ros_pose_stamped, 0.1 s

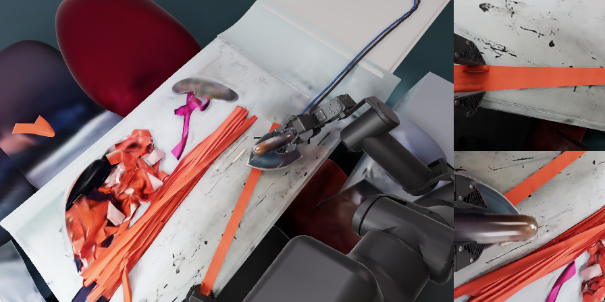R 335 -337 117, 30 50 -81, 95 -27 17, 39. L 154 144 15, 20 -47 -86, -92 -38 -1, 36. Camera 187 19 917, 28 -25 -93, -68 -74 0
right_pose: {position: {x: 0.3350, y: -0.3374, z: 0.1169}, orientation: {x: -0.745, y: -0.592, z: -0.286, w: 0.110}}
right_gripper: {position: 0.0393}
left_pose: {position: {x: 0.1545, y: 0.1444, z: 0.0155}, orientation: {x: 0.802, y: -0.536, z: 0.220, w: 0.143}}
left_gripper: {position: 0.0363}

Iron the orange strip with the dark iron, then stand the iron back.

right_pose: {position: {x: 0.3168, y: -0.2884, z: 0.1464}, orientation: {x: -0.726, y: -0.615, z: -0.284, w: 0.123}}
right_gripper: {position: 0.0000}
left_gripper: {position: 0.0233}
